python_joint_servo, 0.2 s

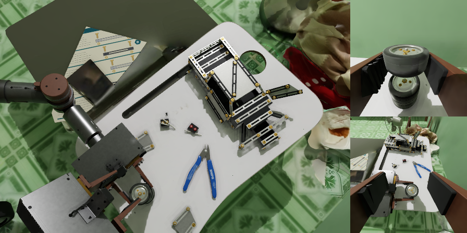R joints 3 92 128 100 26 -66 -39, 493 -48 204, 75 17 -64, 23 -97 0, 56. L joints -109 -102 103 -60 -88 48 99, 508 -50 68, 21 -98 -7, -98 -21 0, 48. Camera 570 -114 719, 14 26 -96, 87 -50 -1
right.servo_j([0.052, 1.600, 2.232, 1.742, 0.457, -1.154, -0.685])
right.gripper.move(0.056)
left.servo_j([-1.901, -1.785, 1.800, -1.047, -1.535, 0.844, 1.731])
left.gripper.move(0.048)

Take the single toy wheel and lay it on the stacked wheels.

right.servo_j([0.048, 1.596, 2.231, 1.743, 0.454, -1.149, -0.683])
right.gripper.move(0.055)
left.servo_j([-1.910, -1.776, 1.811, -1.002, -1.580, 0.836, 1.777])
left.gripper.move(0.039)
